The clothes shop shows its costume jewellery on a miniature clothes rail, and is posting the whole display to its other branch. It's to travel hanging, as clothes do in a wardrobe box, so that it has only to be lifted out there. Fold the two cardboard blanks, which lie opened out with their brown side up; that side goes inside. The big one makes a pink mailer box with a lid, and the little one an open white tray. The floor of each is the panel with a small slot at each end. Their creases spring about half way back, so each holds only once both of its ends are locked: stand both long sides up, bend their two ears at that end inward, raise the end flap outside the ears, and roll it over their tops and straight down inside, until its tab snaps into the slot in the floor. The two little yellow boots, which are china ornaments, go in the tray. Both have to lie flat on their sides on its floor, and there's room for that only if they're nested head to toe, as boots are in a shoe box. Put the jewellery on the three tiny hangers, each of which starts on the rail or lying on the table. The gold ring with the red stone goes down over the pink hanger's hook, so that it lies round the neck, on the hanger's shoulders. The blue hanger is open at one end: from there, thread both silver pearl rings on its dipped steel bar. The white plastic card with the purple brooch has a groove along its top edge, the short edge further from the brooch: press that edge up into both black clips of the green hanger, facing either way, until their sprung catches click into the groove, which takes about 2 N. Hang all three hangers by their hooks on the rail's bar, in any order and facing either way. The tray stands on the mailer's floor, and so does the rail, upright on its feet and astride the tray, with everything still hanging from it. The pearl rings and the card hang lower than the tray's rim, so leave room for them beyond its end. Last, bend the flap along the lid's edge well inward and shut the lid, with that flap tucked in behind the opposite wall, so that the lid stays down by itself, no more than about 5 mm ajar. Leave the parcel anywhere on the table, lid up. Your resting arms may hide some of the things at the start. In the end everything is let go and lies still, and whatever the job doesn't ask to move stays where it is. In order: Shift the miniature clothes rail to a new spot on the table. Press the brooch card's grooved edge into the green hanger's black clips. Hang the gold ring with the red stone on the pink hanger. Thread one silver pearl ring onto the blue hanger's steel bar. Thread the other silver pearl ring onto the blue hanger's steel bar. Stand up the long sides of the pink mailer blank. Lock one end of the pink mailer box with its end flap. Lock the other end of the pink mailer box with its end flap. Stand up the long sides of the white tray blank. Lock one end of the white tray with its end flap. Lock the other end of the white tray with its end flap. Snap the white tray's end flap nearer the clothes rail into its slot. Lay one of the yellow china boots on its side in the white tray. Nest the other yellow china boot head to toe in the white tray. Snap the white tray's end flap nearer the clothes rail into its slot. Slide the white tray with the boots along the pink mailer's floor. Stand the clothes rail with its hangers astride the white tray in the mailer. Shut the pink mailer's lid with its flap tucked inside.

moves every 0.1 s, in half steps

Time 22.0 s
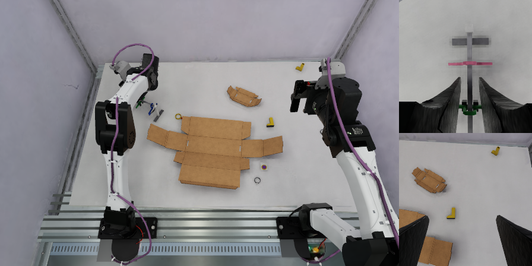C560 R578667379495535594600500506086 L420721422429561535546502589023

L502498501502500501477
L502498501502500501477
L500498500502500501486
L500498500502500501495
